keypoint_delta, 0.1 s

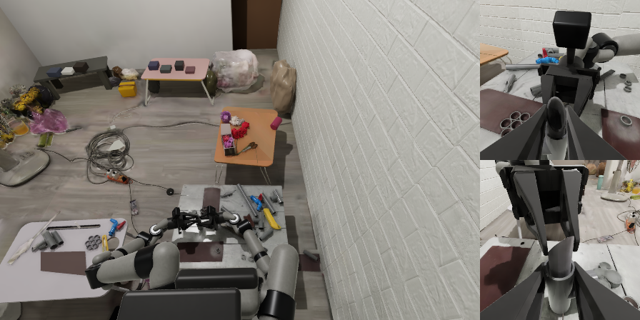R -224 1109 501, -98 17 -10, -10 0 99, 30. L -234 1071 500, 95 16 27, 28 -1 -96, 21. Camera 1183, -1 77 63, 100 1 0

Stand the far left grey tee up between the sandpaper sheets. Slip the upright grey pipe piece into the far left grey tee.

R500501498500502509502502489 L499509499497501512503501491
